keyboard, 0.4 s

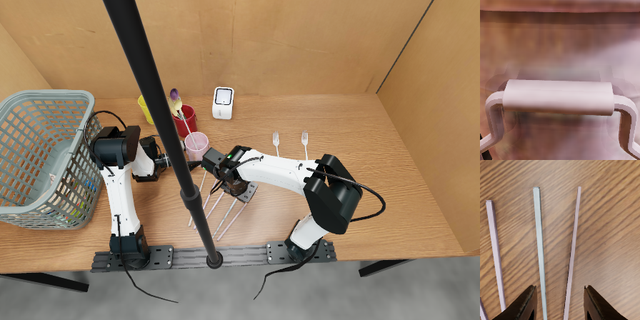R 10 751 361, 10 98 19, 86 1 -52, 31. L -171 817 564, 92 14 36, 37 -2 -93, 88. Camera 852, 1 84 55, 100 -1 0

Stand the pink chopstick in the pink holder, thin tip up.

R> d6 f3 s7 k2 e2 L> x6
